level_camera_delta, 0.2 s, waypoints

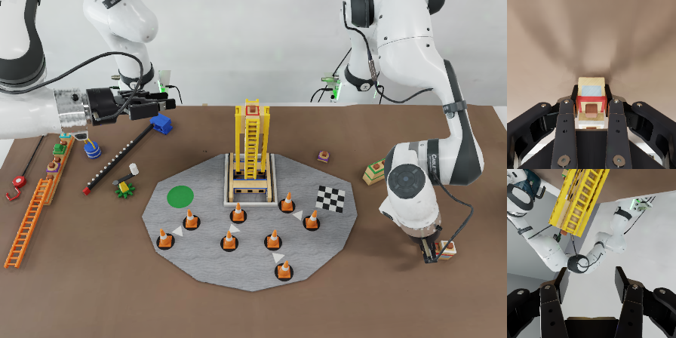R -172 564 597, 89 22 40, -45 40 79, 58. L 486 868 386, 50 87 -3, 6 0 100, 32. Camera 890, 3 81 59, 100 -3 0

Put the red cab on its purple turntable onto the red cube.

R500500500500499500501 L501494500500500501469
